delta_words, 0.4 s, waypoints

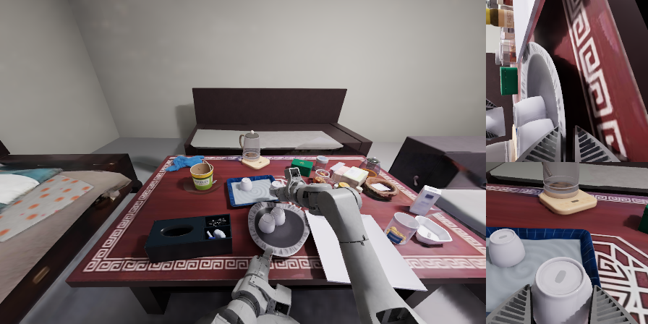R 173 513 632, -15 57 81, 98 0 18, 62. L 107 592 367, 39 42 82, -18 91 -38, 11. Base. Camera 624, 1 50 87, 100 -1 0

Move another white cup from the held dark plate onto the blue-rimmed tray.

R left 29 down 31 away 96 tipnear 3 ccw 1 tipright 2 close 5 L right 0 ccw 1 close 5 B500500500
